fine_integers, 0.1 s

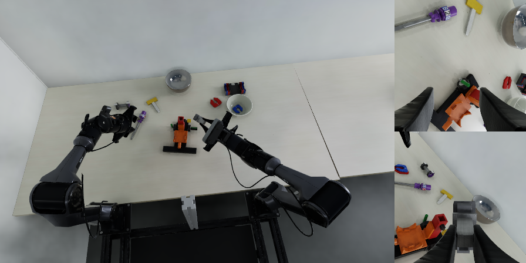R 278 -90 253, 75 60 -28, 65 -60 47, 16. L 340 199 191, 50 -32 -80, 56 -58 59, 46. Camera -156 -33 998, 47 -3 -88, -9 -100 -1
27828,-9004,25338,-20183,-13627,-18260,1571,34003,19908,19123,23616,10161,4762,4594

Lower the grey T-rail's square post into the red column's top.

26537,-6208,26334,-18114,-14967,-19116,0,32112,16776,20849,22933,10083,3218,4712
